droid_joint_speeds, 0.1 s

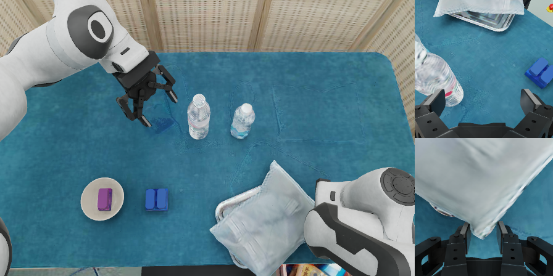R joints -11 -2 4 -163 0 160 -136, 352 -295 58, -3 0 -100, 99 -10 -3, 30. L joints 31 25 -31 -103 -17 100 88, 544 170 207, -37 -49 -79, -80 60 0, 85. Camera 227 30 877, 36 2 -93, 9 -100 1

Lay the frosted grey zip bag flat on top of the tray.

[-0.01, 0.11, 0.00, 0.01, -0.06, 0.10, 0.05, 1.00, 0.00, 0.00, 0.00, 0.00, 0.00, 0.00, 0.00, 0.00]
